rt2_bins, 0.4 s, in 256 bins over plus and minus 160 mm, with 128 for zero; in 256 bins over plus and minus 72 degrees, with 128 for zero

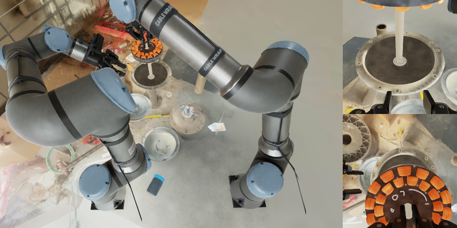R 480 127 421, 0 -1 -100, 17 -98 1, 12. L 470 242 281, 0 -79 -61, -100 0 0, 45. Camera -181 44 973, 52 -2 -85, -1 -100 1

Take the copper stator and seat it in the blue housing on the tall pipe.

0 128 128 123 128 128 128 255 128 128 128 128 128 128 125
